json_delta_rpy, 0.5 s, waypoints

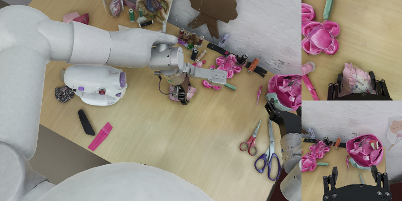R 458 -225 187, 80 12 -58, 16 -99 1, 71. L 429 41 23, 10 -33 -94, -94 -34 2, 56. Camera 125 26 905, 24 12 -96, 46 -89 0

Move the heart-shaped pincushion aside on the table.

{"right": {"position": {"x": -0.2, "y": 0.7, "z": -0.1}, "rotation": {"roll": 0.2, "pitch": 0.1, "yaw": 0.0}}, "left": {"position": {"x": -2.5, "y": 0.5, "z": 9.3}, "rotation": {"roll": 0.6, "pitch": 0.1, "yaw": 0.0}, "grip": 0.99}}
